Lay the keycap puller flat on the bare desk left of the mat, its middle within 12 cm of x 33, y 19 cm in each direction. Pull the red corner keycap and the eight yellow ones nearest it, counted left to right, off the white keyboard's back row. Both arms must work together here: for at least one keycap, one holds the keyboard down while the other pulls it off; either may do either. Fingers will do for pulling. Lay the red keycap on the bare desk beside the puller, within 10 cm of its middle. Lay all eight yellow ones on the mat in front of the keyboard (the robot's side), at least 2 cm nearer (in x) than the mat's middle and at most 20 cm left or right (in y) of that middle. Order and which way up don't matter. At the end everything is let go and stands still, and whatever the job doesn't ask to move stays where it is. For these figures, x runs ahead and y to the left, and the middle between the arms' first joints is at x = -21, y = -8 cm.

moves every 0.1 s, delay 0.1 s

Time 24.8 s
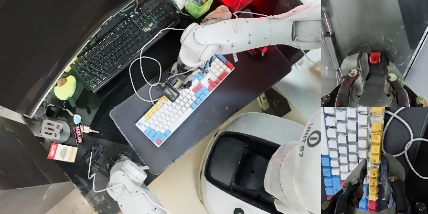C578 R511772326471590466424500565021e606704355 L461782264477593527560492580021e519685193

L501474500
Re498494506 L507463508511495495473
Re497493507 L516459516521489491473
L528474520524487490485
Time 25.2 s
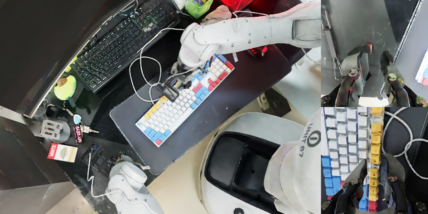C578 R511772326471590466424500565021e605703356 L464772266480591535555480581008e520684187

L538489525525487489500
L544497526525488488500
L543498525524488488500
R500504499 L541505525522488489500e536530491
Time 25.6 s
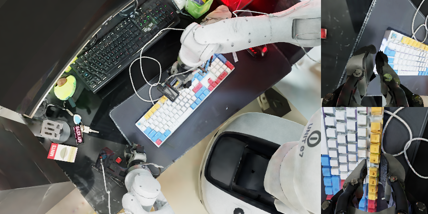C578 R511772327471590467424499565021e605703356 L479766277484576563534444576000e529690176

R499508501e496496504 L540512525521489490500e538532499
R500511502e496496503 L531519520512493493500
R501512503 L519525512503498497500
R500511503 L506516507
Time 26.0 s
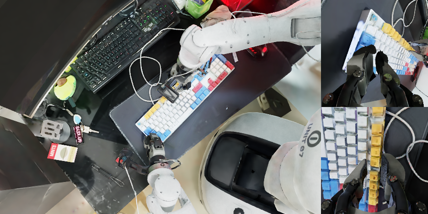C578 R511775326471589466424499565021e604702357 L492772287483561577518425564000e540700176

R499509501 L503512501
R500504500 L499505499
hold
hold
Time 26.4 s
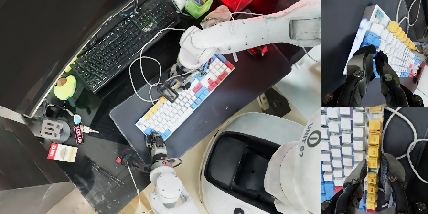C578 R510778327471590467424499565021e604702356 L493776288483561577518425563000e541701178

hold
L500502500
L500505500
R500501500500500500478 L500504500
R500501500500500500478 L500504498
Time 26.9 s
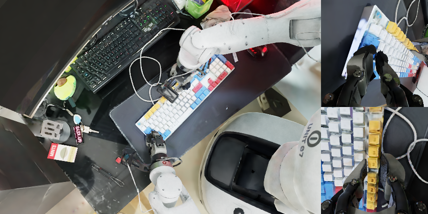C578 R511778327471590466424500565018e604702356 L493776288483560578519424562000e541702179

R499500501500500500486 L500504497
R499500501500500500486 L500504497
R499500501501500500486 L500504497
R499496501 L500504497
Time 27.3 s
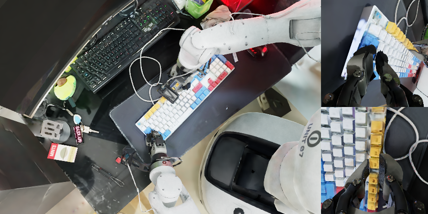C578 R511778326471590466423500564015e604702357 L493775289483560578519424562000e541702179

R499492501 L500504497
R498482503 L500504497
R497475504 L500504497
R510479489 L500502497
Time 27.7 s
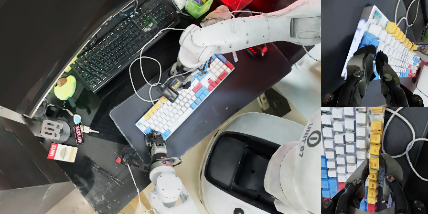C578 R510772327472590467424500564015e606702358 L493775289483560578519424562000e541702179

R524487473500501501490e521500508 L500501497
R539496459e529505505 L500501497
R545500455 L500501498
R546502453499499499490
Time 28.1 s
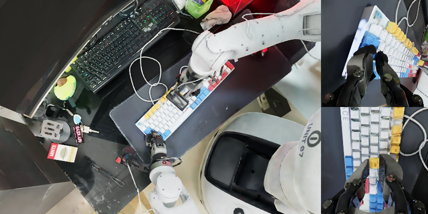C578 R520768317469590468425498566015e612702360 L493776288483561578518424563000e541702179

R546503453
R540516460
R534528466499499499490
R521532480
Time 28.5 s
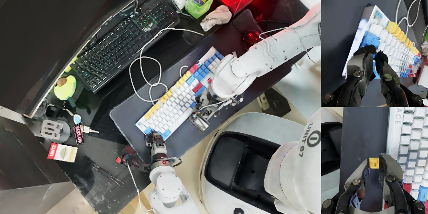C578 R535772301469590468426498567015e622705358 L493776288483561578518425563000e541702179

R511530489
R504521498
R504513498
R502505497
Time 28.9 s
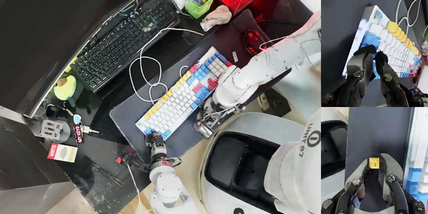C578 R539782298470590468426499567015e624707355 L493776288483561578518425563000e541702179

R502502497
R501501497
R502501497
R502501498
R502500498
R501500498
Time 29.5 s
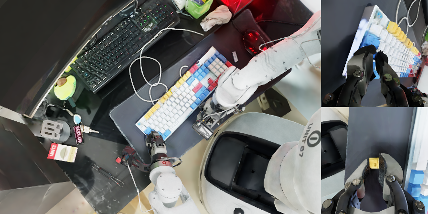C578 R539783298470590468425499567015e624708355 L493776288483561578518425563000e541702179

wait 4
R500500500500500500514
R500500500500500500508
R500485500500500500505
R499471500
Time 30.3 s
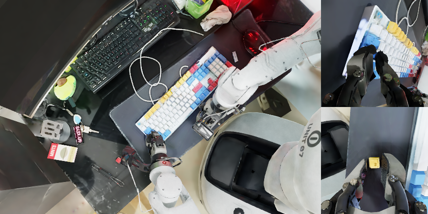C578 R540781297471590467425500566022e623707356 L493776288483561578518425563000e541702179

R485464512
R473465524500502501500
R461479535501503501500
R456493538501503501500
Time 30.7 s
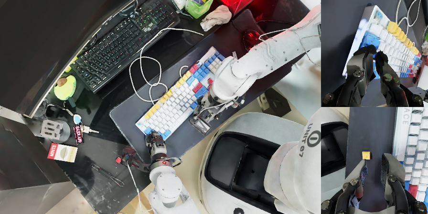C578 R532769303471590467425501567022e619705358 L493776288483561578518425563000e541702179

R455500541501504501500
R454500540500504501500
R458500537500503501500
R461499533
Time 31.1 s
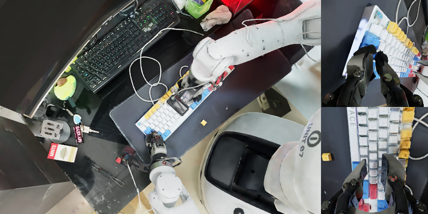C578 R517770317470590468428500569022e610703358 L493776288483561578518425563000e541702179

R475506520e481500491
R487513508e490504490
R496517500
R499515500
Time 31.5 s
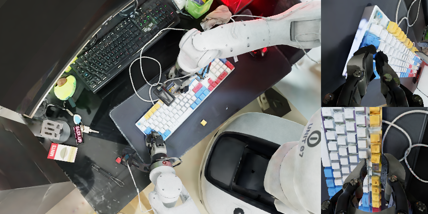C578 R508773323468589468428499570022e604703355 L493776288483561578518425563000e541702179

R499511501
R499508502
R501506502
R501503500
